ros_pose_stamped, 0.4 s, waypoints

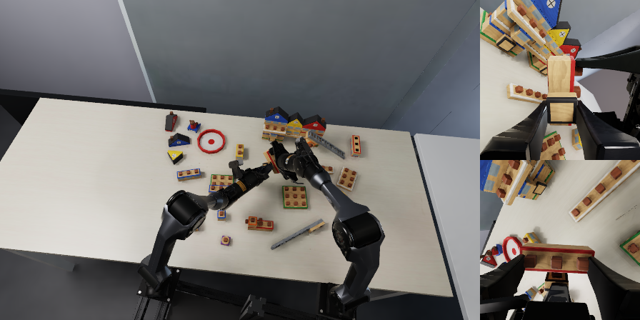R 438 -64 150, 50 26 -82, -61 -57 -55, 77. L 416 -27 127, 72 -69 -10, -31 -45 84, 31. Camera -120 43 1056, 51 3 -86, 10 -99 3
right_pose: {position: {x: 0.4376, y: -0.0642, z: 0.1498}, orientation: {x: -0.866, y: 0.402, z: -0.180, w: 0.235}}
right_gripper: {position: 0.0769}
left_pose: {position: {x: 0.4161, y: -0.0273, z: 0.1268}, orientation: {x: 0.738, y: 0.087, z: 0.426, w: 0.516}}
left_gripper: {position: 0.0307}

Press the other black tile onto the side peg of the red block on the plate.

right_pose: {position: {x: 0.4355, y: -0.0608, z: 0.1496}, orientation: {x: -0.868, y: 0.400, z: -0.178, w: 0.237}}
right_gripper: {position: 0.0658}
left_pose: {position: {x: 0.4187, y: -0.0264, z: 0.1257}, orientation: {x: 0.738, y: 0.086, z: 0.429, w: 0.514}}
left_gripper: {position: 0.0198}
